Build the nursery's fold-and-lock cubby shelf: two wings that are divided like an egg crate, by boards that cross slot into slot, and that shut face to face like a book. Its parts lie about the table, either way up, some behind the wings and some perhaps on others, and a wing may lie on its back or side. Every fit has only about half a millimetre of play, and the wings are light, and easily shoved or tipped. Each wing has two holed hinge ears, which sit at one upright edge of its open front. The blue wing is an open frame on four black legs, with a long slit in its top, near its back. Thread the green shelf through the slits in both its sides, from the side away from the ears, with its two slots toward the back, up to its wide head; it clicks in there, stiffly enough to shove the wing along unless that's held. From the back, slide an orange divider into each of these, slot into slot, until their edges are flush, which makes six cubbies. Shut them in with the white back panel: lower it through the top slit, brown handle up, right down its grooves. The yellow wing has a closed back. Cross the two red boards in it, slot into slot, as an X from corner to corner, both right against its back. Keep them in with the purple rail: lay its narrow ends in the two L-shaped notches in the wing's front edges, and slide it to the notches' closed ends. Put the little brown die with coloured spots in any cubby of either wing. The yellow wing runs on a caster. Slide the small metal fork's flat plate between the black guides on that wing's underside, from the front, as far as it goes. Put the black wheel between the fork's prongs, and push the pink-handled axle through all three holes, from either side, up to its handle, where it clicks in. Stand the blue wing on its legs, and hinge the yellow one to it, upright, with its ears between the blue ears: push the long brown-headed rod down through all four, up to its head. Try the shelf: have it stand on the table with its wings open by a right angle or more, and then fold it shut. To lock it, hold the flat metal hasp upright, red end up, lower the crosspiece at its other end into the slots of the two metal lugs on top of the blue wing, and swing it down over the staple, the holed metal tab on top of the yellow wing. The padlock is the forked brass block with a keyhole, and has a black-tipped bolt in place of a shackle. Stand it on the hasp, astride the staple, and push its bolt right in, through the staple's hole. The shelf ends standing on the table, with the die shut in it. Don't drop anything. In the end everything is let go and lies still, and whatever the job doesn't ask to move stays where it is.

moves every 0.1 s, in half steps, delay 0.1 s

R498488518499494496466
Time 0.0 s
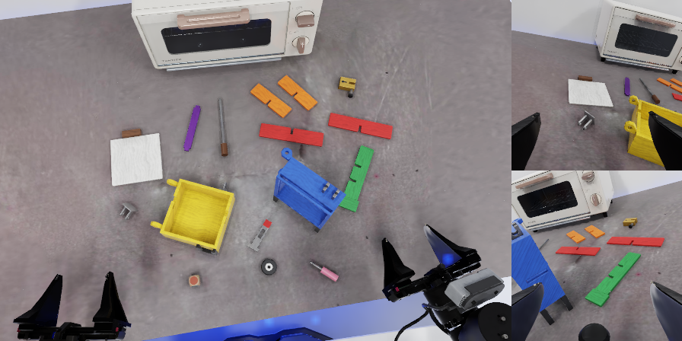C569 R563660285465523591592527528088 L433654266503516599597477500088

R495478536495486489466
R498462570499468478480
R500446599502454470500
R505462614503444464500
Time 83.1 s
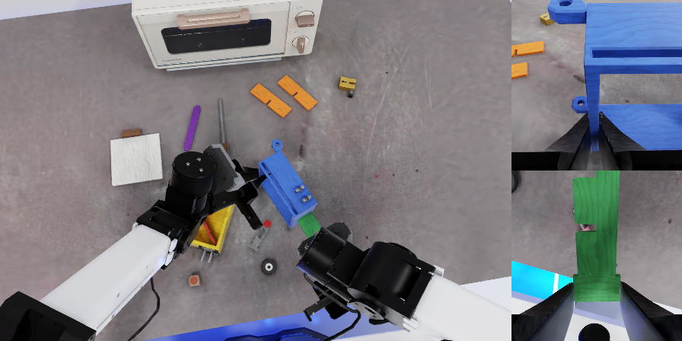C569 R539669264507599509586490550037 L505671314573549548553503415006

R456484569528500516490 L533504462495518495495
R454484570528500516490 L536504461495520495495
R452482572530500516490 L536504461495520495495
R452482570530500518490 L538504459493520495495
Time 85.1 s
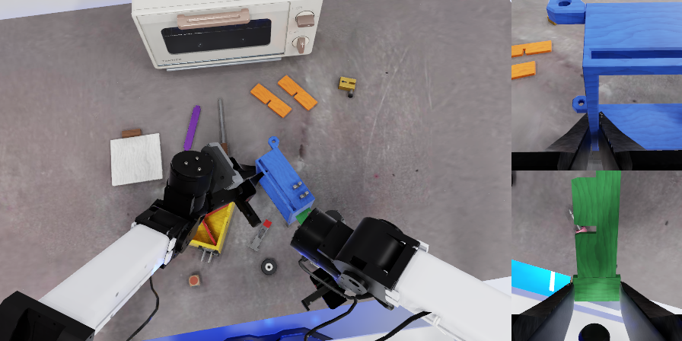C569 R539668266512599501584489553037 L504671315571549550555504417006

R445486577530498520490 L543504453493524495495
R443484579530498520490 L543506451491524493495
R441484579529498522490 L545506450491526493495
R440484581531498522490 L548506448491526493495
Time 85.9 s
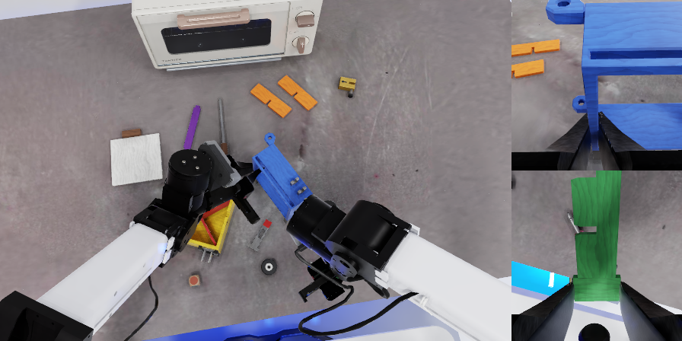C569 R538667268514599497584490554037 L502671317569549553558505419006

R433486588535498525490 L555504441491532493495
R431486589535498527490 L557504439491532493495
R431484589535498527490 L559506436489534490495
R429484591537498527490 L560506434489534490495
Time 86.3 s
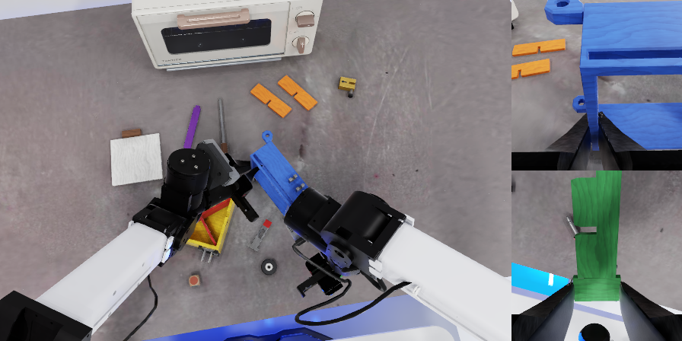C569 R538667269515599495584490554037 L502670318568550554559507420006

R429486593537498527490 L562506432489536490495
R427486593536498529490 L564506430489536490495
R426486595538496530490 L564506430489536490495
R428486597539496528490 L566506428487538490495
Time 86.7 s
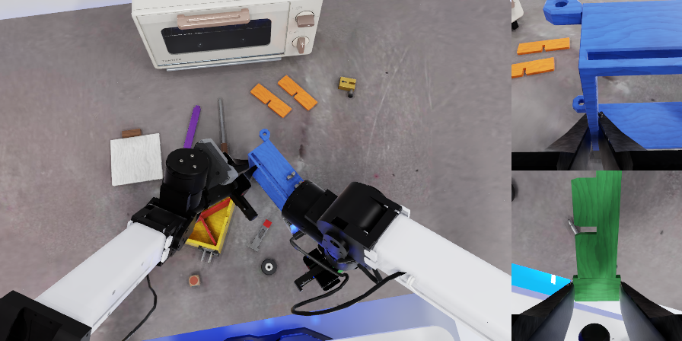C569 R537666271514599493584492554037 L501670319567550555561507421006

R426486599539494528490 L569504427487538490495
R426486599541494528490 L571504425487540488495
R424488599540496530490 L573506423487542488495
R422488600540496530490 L573504421487542488495
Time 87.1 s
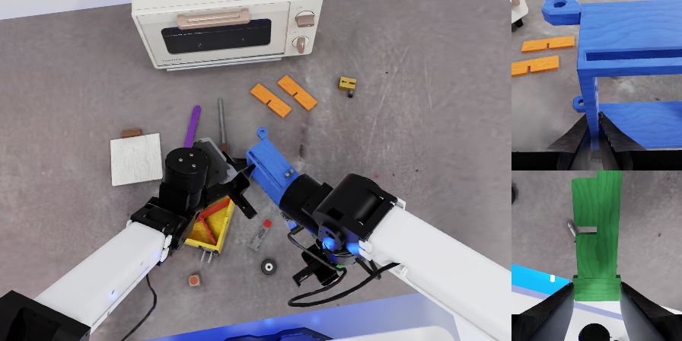C569 R537666272516598491583492555037 L500671320565550557562507422006

R421488602540496532490 L576504420487542488495
R422488600542496532490 L578504418487544488495
R422490598544496532490 L578504418488544486494
R424490597544496532490 L580504418488544486494
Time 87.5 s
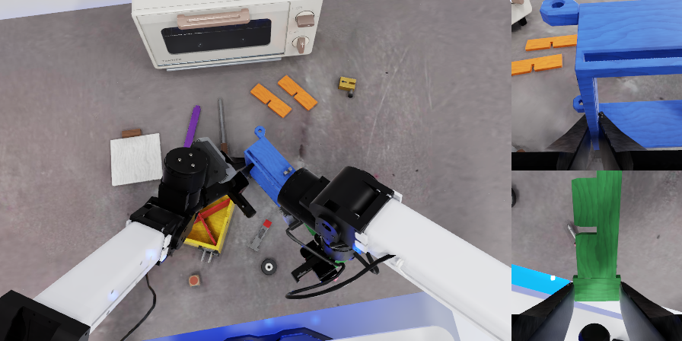C569 R536665273516598490583492555037 L499671320564550558563508423007

R424490595544496532490 L580504418488546486494
R425490593542496530490 L580504418487546488494
R429490591542496530490 L580504416487546488494
R429490591542496530490 L580504416487544488494
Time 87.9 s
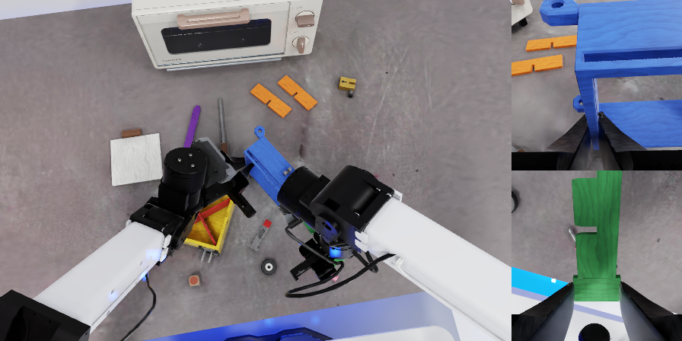C569 R536665274515598491583493555037 L499671320564550558563508423007

R429490591542496530490 L580504416488544486494
R434488586539496528490 L580504418488546486494
R436486582535496525490 L580502418488546486494
R441486577533496523490 L580504416487546488494
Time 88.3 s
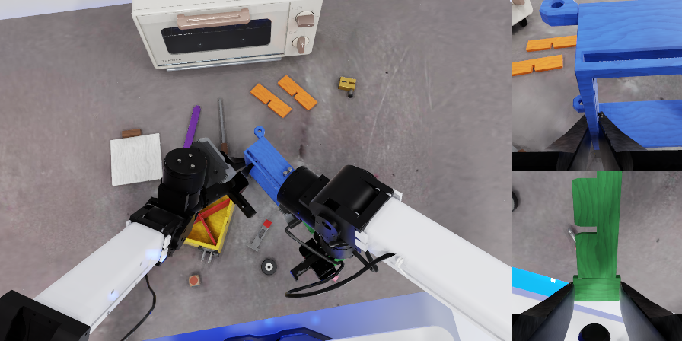C569 R536665274515598491583492555037 L499671320564550558563508423007

R444486571531496522490 L580504416487546488494
R448486568530496520490 L580502418488546486494
R443490573529496522490 L580500420488544486494
R441492579531496522490 L580500420488544486494
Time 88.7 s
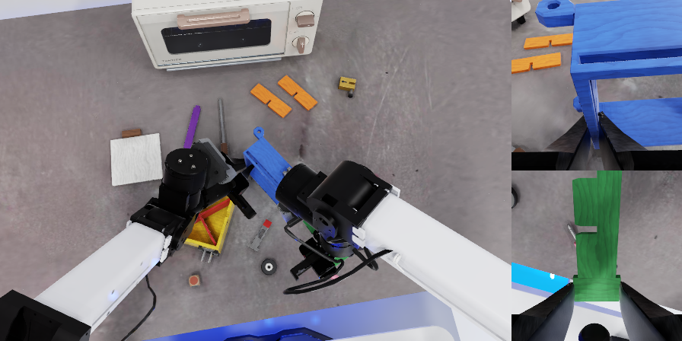C569 R536664274517598489583492556037 L499671320564551557563507423007

R436494584533494525490 L579498422490544486494
R433496588535494525490 L579498422490544486494
R431498591537494527490 L579498422490546486494
R426500595538492530490 L580498420490546486494
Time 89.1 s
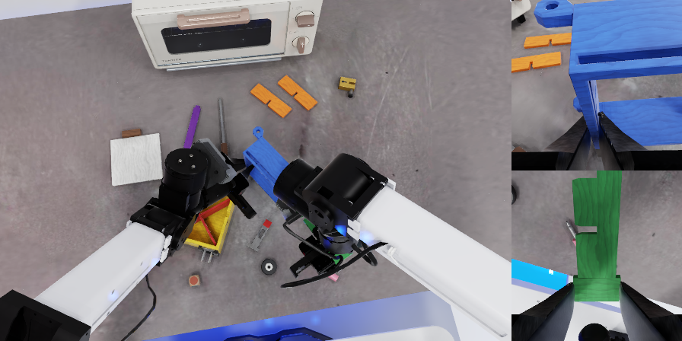C569 R536663274519597487582492557037 L499671320564551557563507423007

R424500599540492530490 L582498420490546486494
R422498600542492532490 L582498418490546486494
R419498604542492532490 L584498417490548484494
R417498606542494532490 L586498415490548484494
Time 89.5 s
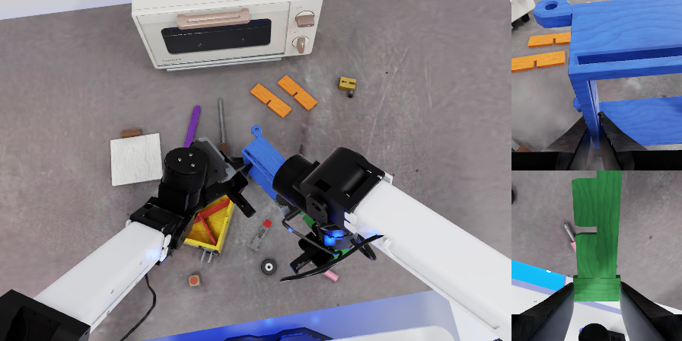C569 R536662276520597486581492558037 L498671321563551558564508424007

R413498607544494534490 L589498413488550484494
R411498607545494537490 L591498412488550484494
R410500609545496537490 L593498410488552484494
R408498610545496539490 L595498408488552484494
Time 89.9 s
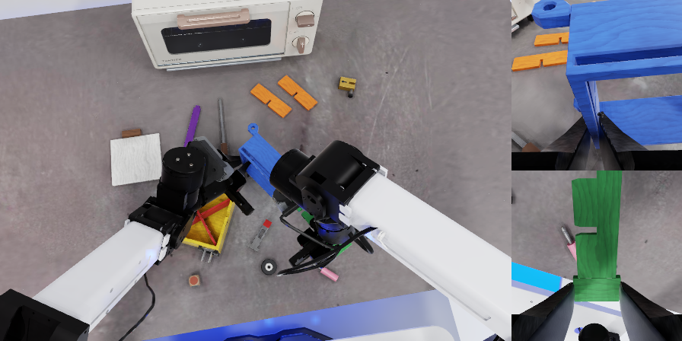C569 R536662278522597486579491560037 L497671321561551560566509425007

R406498612545496539490 L596498406486554484494
R402498614547496541490 L598498404486556482494
R402500610547498541490 L602498401486556482493
R402500610547498541490 L605498399486558482493
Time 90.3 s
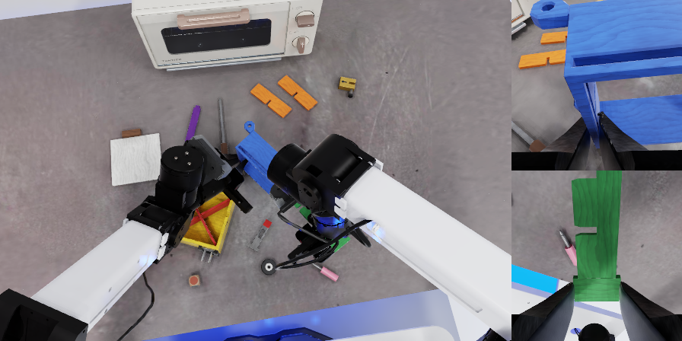C569 R536662280523596486578491562037 L495671322560552561567510427008

R500500500500500500490 L607498400486558482493
R500500500 L607498398486558482493
R491502509505500505490 L602498401486556482493
R472510530514496514490 L575498424490546484493
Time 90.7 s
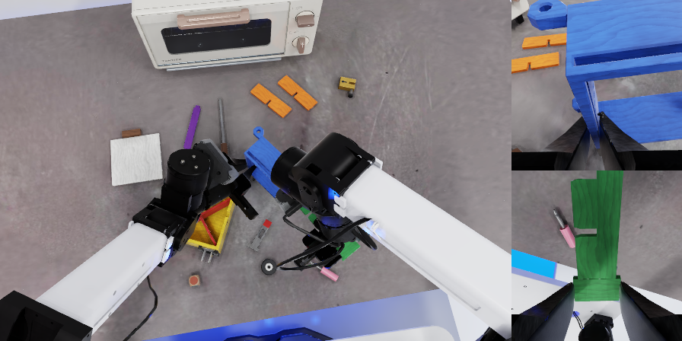C569 R539660276528594480578490562037 L500671319564551557562508422008

R467512534518496517490 L571498427490542486493
R467512534518496517490 L568498429490542486493
R467512534518498517490 L566498430490540486493
R467512536518498517490 L566498432492538487493
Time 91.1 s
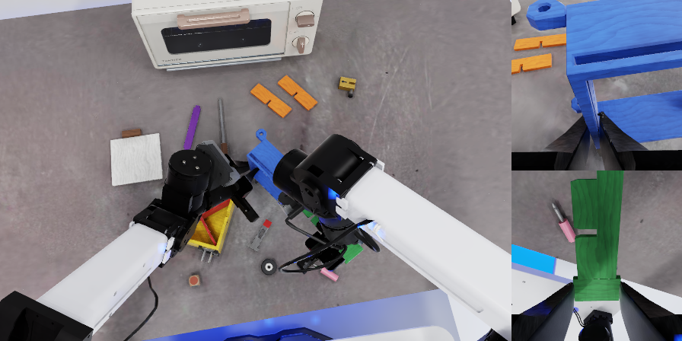C569 R540660275529593479578490562037 L501671318566551555561506421008

R467512536518498517490 L564498434492538487493
R467512534518498517490 L563498436491538489493
R469512534518498517490 L563498436491536489493
R469512534518498517490 L561498436491536489493
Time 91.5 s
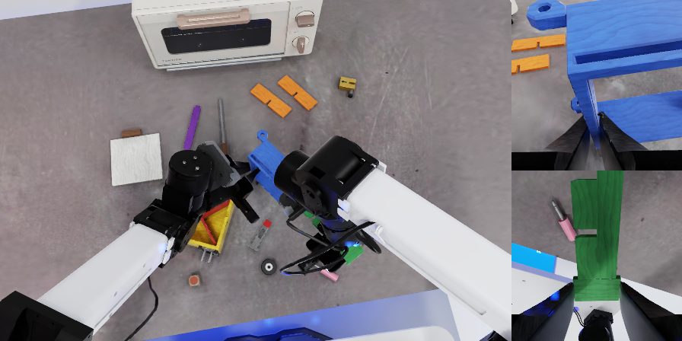C569 R541660274529593479578490562037 L502671317567551554560506420008

R469512534518496515490 L559498437491536489493
R469512532518496515490 L559498439491536489493
R469512534518496515490 L559498439491536489493
R469510534518496515490 L559498439491534489493
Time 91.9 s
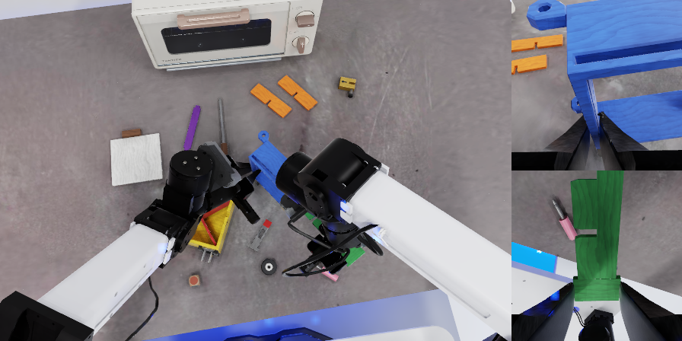C569 R541660274528594479578491562037 L502671317567551553559506420008

R469510536518496515490 L557498441491534489493
R469510536518496515490 L557498441491534489493
R469514536520496517490 L557498441491534489493
R471518536522496519490 L557498441491534489493
R471518536522494519490 L557498441491534489493
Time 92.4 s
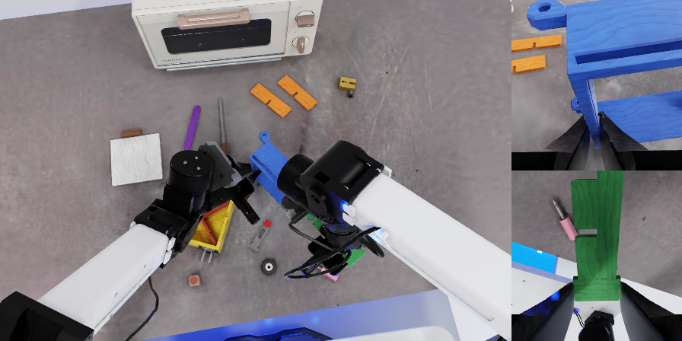C569 R541661273527594480578491562037 L502671317568551553559506419008

R471518536522494519490 L557498441491532489493
R469518538522494519490 L554498443492532487493
R469516538524496519490 L554498443490532486493
R469516538522496519490 L554498445489530488493
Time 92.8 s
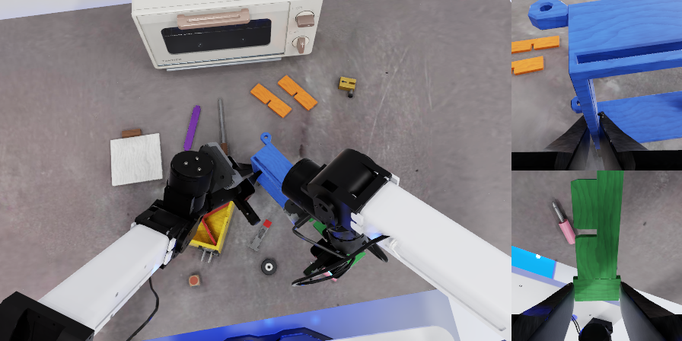C569 R541663274523596484577492564037 L504671315570551551556506417008

R482512528518498513490 L536498461493522491494
R482514530518498515490 L531498466493520491494
R482512530518498515490 L531498466493518491494
R486510528516498512490 L526498469495516493494
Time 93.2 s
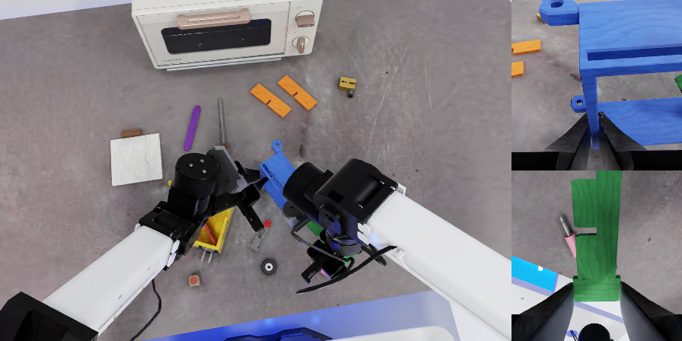C569 R539665274518598489576493565037 L506671313573550547553504415007

R486510528516498512490 L526498469495516493494
R484508528514498512490 L526498471495516493494
R484506528513500510490 L526498471495516493494
R484504528513500508490 L526498471495516493494
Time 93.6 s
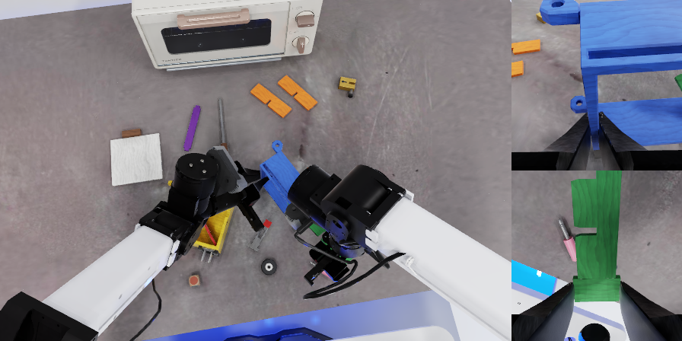C569 R540666275516598492575493565037 L506671313573550547553503415007

R484504526511500508490 L526498471495516493494
R484504526511500508490 L526498471495516493494
R484504526511500508490 L526498471495516493494
R484504528511500508490 L526498471495516493494
R484504528511500508490 L526498471495516493494
R478506531515500510490 L526498471495516493494
R471506536516502512490 L526498471495516493494
R466506540516502512490 L526498469495516493494
R464506543516502512490 L526498471495516493494
R459506547516504512490 L526498471495516493494
R457504551518504515490 L526498469495516493494
R457504551520504515490 L528498470495518493494
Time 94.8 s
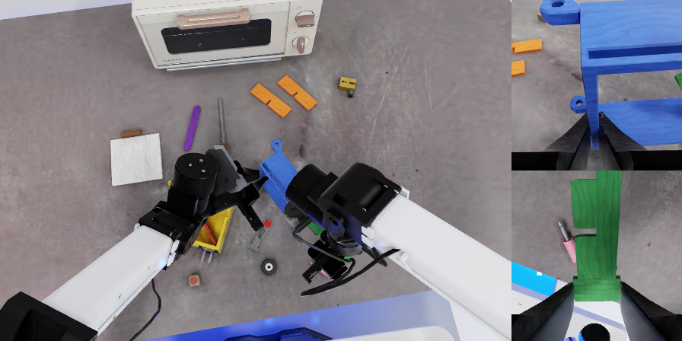C569 R539666275517598491576493565037 L506671313572550547553503415007

R457504551520504517490 L529498468495518493494
R461502547518504513490 L526498469495518493494
R459502549520504513490 L528498470495518493494
R465500546519504511490 L524498473497516495494
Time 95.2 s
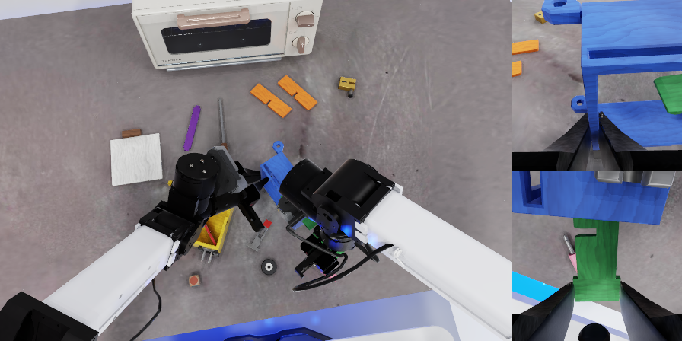C569 R536667277514599492577494564037 L506671313573550546552503415006

R465500548518506513490 L526498471497516494495
R463500551520506513490 L526498469497516494495
R460502553520506513490 L526498469497516494495
R458502555522504515490 L528498470495516495495
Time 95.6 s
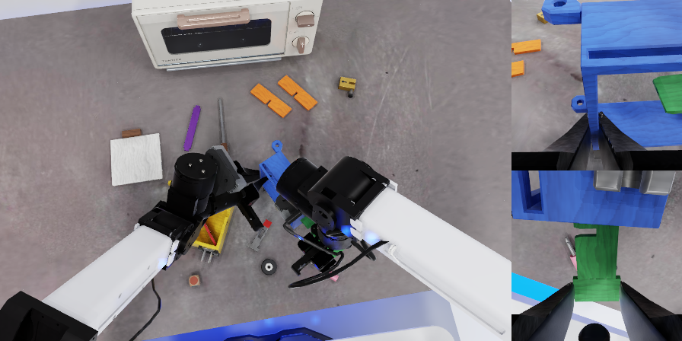C569 R534667278514599492578494562037 L506671313573550547553503415006

R465500550518504513490 L526498471497516495495
R469498546517504510490 L524500473497516495495
R470498544517504508490 L524498475497514495495
R474498539517504508490 L522498475497514495495
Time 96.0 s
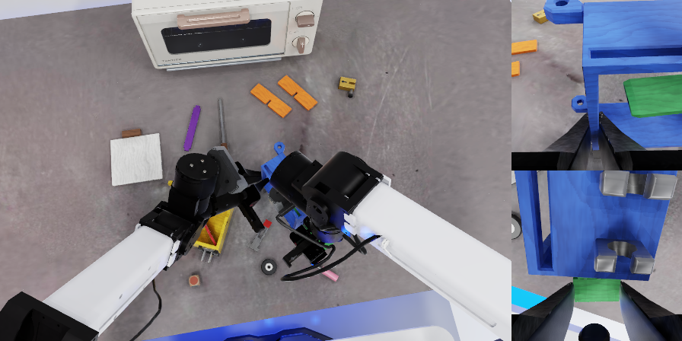C569 R531667282511599495579495561037 L507671312574550545551502414006

R483498532513502506490 L517500480499512496495
R485498532513502506490 L515498482499512496495
R485498532513502506490 L515498482499512496495
R485498532513502506490 L515498482499512496495
R485498532513502506490 L515498482499512496495
R485498532515502506490 L515498482499510496495
R485498532515502506490 L515498482499510496495
R481500534515504508490 L515498482499510496495
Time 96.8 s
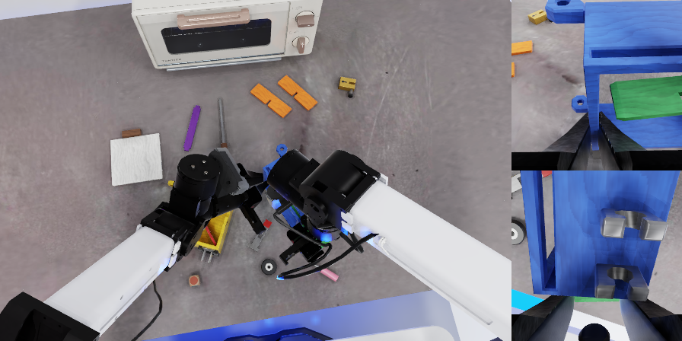C569 R530667282510599495580495560037 L508671312575550545551501414006

R475500535515506508490 L515498482499510496495
R474498539515508508490 L515498482498512498495
R477498537515508506490 L514500484498510498495
R479498535514510504490 L512500487498508498495
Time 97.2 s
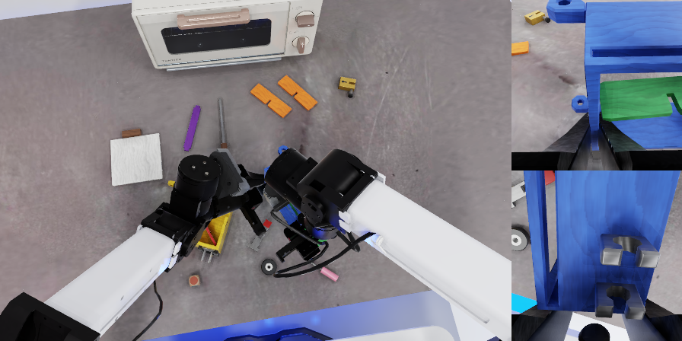C569 R529667283510599496581495558037 L508671311575550543550501413006

R479498537514512504490 L512498487499508496495
R478498539516510504490 L510498487498508498495
R478498541515508506490 L512498487498508498495
R478500543517508506490 L512498487498508498495
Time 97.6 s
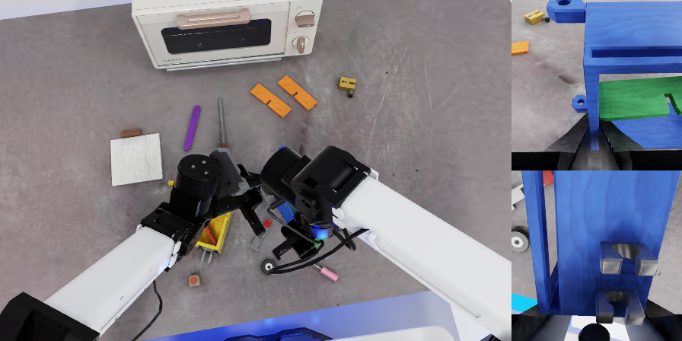C569 R528667283511599494582494556037 L508671311575550543549501413006

R480500546517508508490 L514498486498508498495
R477498549517506508490 L514498486500508498495
R474498555517506508490 L514498486501508496495
R474500555519506509490 L516498484501508496495
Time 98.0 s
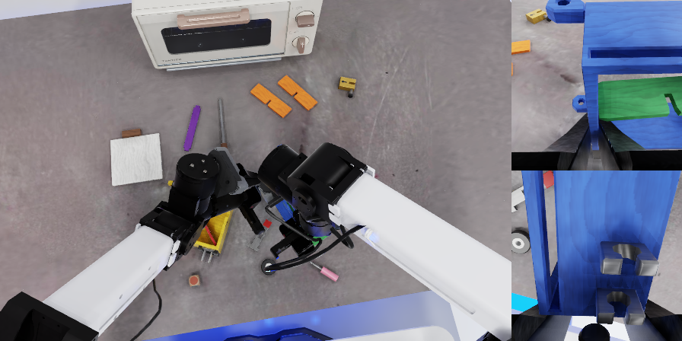C569 R528667283512599493582494556037 L507671312575550543550501413006

R474500557519508509490 L516498484500510498495
R471500561521508511490 L519500482498510498495
R500500500500500500490 L521498481500510498495
R500500500 L521498479500512498495
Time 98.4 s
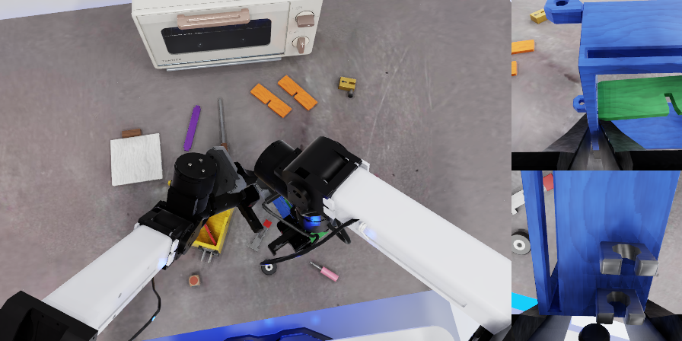C569 R527666284513599492582494557037 L507671312575550544551501414006

R497500504 L521498479500512498495
R492502511 L516498484500508498495
R492502511 L514498486500508498495
R492504511504504503490 L514498486500508498495
R493504509506506503490 L514500486500508498495
R493504509506508503490 L514498486500508498495
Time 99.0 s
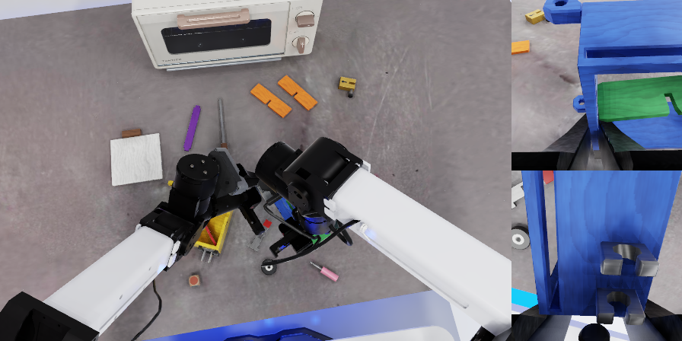C569 R528666283514599491583494556037 L508671311575549543550500413006

R493504509506510503490 L514498486500508498495
R493504509506510503490 L514498488500508498495
R493504509508512503490 L514498488500508498495
R492506511508510503490 L512498489500506500495
